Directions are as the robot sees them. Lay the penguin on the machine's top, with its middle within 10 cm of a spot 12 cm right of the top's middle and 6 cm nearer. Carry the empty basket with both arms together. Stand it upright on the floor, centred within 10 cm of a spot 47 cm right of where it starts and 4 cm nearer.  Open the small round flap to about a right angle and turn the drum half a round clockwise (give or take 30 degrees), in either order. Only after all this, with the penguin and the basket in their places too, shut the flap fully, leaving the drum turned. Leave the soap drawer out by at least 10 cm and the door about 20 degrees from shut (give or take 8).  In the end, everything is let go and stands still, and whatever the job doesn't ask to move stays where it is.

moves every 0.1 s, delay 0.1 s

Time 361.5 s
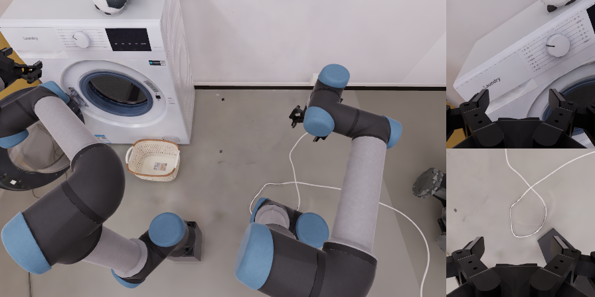C562 R571696369501600502575500434085 L335636406499533594585550484077

L480521527505490495500
L474529537507486492500
L470536546510483490500
L468541550513481487500
L469544552517479485500
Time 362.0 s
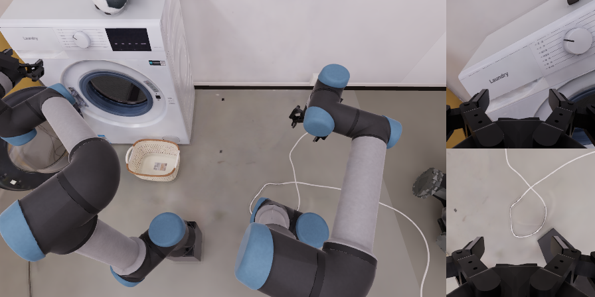C562 R571696369501600502575500434085 L326643416486525596590543502077

L472546551521479483500
L476546547524479481500
L482545542526481480500
L487543535527483479500
L492540527526486480500
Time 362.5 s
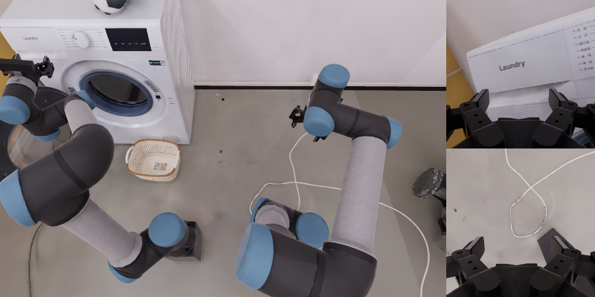C562 R571696369501600502575500434085 L319656429469505595593522529077

L496536521524489482500
L499531515521491485500
L500524510516494489500
L501517507510496492500
L501512505506498495500
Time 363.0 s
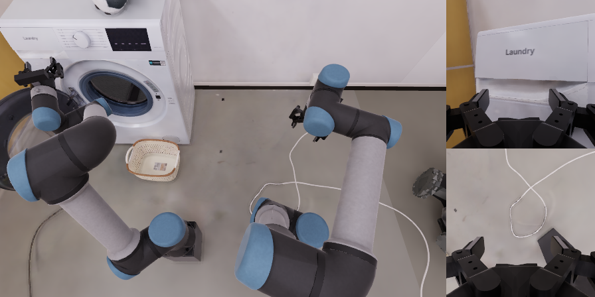C562 R571696369501600502575500434085 L318663432460491591592503540077

L501508505503499497500
L501507504
L501506504
L501505504
L501503503
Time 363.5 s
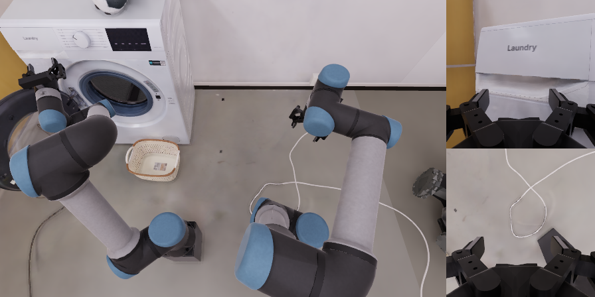C562 R571696369501600502575500434085 L318664433459489591591499541077

L500502502
hold
hold
hold
L500498499
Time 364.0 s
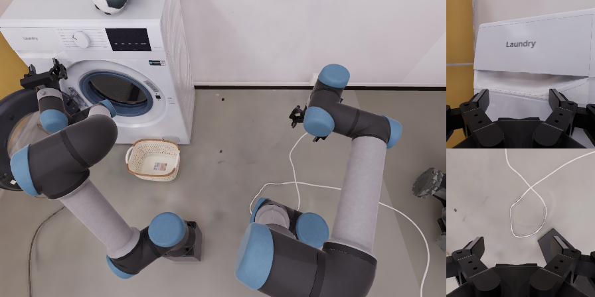C562 R571696369501600502575500434085 L318665434459490591591499541077

L500498499
L500498499
L500497499
L500497499
L500497499
L497496504500500501460
L494495509500500501460
L491495514500500500460
L490497517
L489499517500500500460
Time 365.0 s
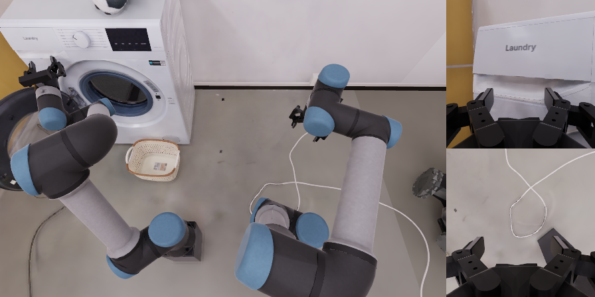C562 R571696369501600502575500434085 L317663436460489591591500541051

L490501517499500500460
L491502517499500500463
L493503516499500500464
L494504515499500499471
L495505514500500499484
